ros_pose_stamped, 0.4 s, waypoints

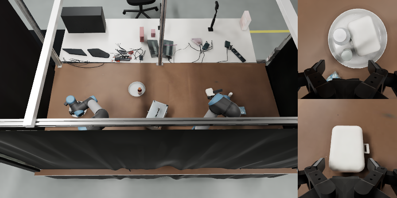R 559 -519 40, 56 17 -81, 29 -96 0, 85. L 347 856 118, 8 12 -99, 84 -55 0, 85. Camera -493 146 2055, 45 0 -89, 1 -100 0
right_pose: {position: {x: 0.5588, y: -0.5186, z: 0.0397}, orientation: {x: -0.942, y: -0.137, z: -0.303, w: 0.046}}
right_gripper: {position: 0.0849}
left_pose: {position: {x: 0.3473, y: 0.8565, z: 0.1175}, orientation: {x: -0.878, y: -0.474, z: -0.061, w: 0.033}}
left_gripper: {position: 0.0847}

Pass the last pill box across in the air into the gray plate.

right_pose: {position: {x: 0.5671, y: -0.5167, z: 0.0223}, orientation: {x: -0.942, y: -0.138, z: -0.304, w: 0.044}}
left_pose: {position: {x: 0.3473, y: 0.8565, z: 0.1175}, orientation: {x: -0.878, y: -0.474, z: -0.060, w: 0.033}}
left_gripper: {position: 0.0848}
